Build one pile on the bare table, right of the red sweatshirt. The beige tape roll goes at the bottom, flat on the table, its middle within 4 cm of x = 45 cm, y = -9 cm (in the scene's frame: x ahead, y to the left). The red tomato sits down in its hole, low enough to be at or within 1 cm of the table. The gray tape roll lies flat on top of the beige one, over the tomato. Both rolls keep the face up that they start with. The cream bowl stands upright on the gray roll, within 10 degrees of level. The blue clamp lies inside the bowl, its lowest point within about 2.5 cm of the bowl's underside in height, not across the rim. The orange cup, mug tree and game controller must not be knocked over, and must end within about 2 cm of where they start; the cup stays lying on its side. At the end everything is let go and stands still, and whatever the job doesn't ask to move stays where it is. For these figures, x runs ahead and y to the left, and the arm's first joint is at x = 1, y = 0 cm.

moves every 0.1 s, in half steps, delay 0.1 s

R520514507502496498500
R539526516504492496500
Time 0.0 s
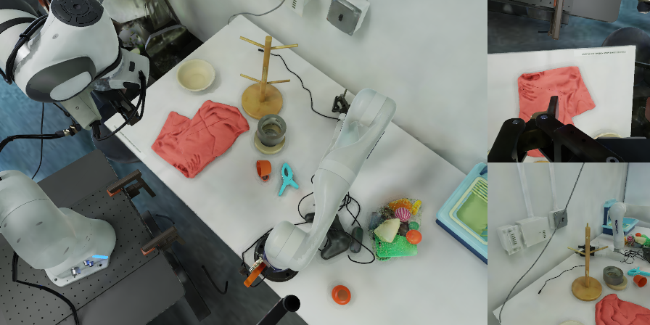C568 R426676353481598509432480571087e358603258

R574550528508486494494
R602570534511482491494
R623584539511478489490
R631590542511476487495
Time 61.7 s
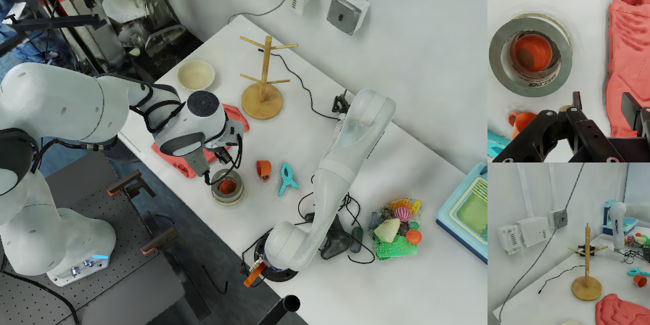C568 R482741353500600509437493577045e408598300

R455518655521522521500
R464522657521524521495
R468524660523524521495
R470526662523524519500
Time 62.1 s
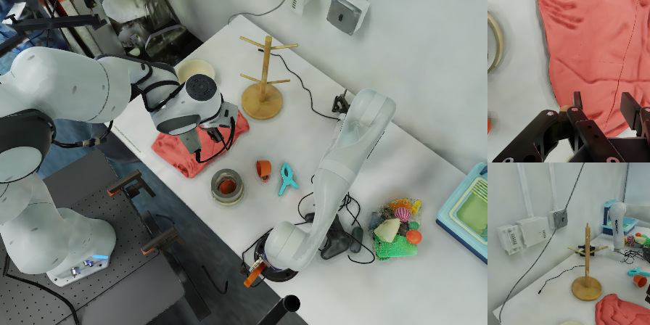C568 R474742377493597521446478581040e411602307

R470526666523524519500
R470526666523524519500
R470524668523524521500
R472526666523524521500
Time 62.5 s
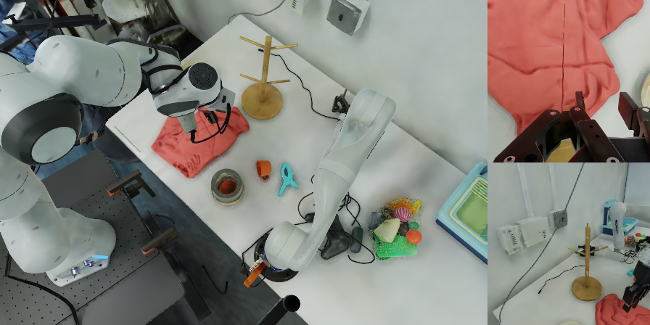C568 R470744397489594531454467583040e417606314

R472530662523522521500
R475542640519520517500e561568554
R479554620515516515500e561572550
R485556587509514511500
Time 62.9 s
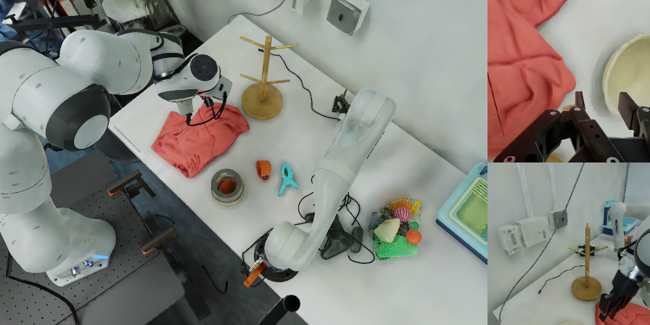C568 R466749417485590541463456582040e423613322

R492552561507512512500
R498534540506510508500
R498516528504508508500
R495500522504506506500
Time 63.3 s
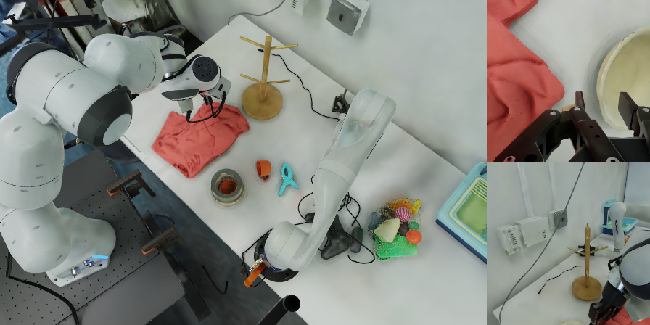C568 R465757424484589543466454582040e429621327

R495494518504506506500
R493492516504506506500
R491494515504506506500
R491494513504506506500
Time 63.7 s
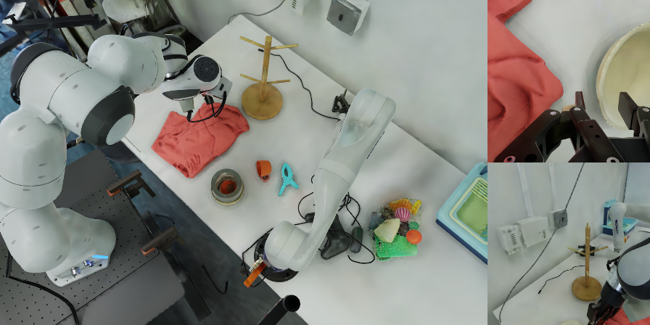C568 R465757425484589544467454582040e429621328

R491494513504506506500
R491494513502504506500
R493494510502504506500
R493494510502504506500
R491496511502504506500
R491496511502504506500
R491496511502504506500
R491496511502504506500
R491496511502504506500
R493496510502504506500
R494496506502504504500
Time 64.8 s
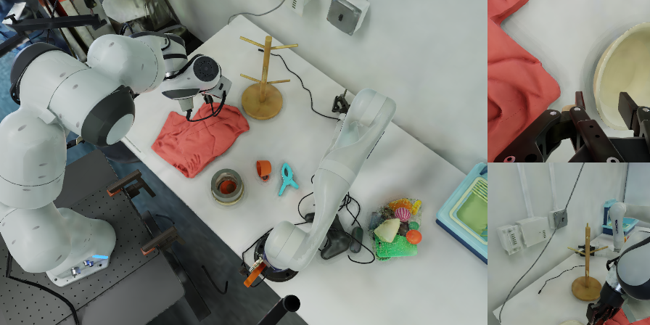C568 R465757426484588544468453582040e429621328

R496498504
hold
hold
hold
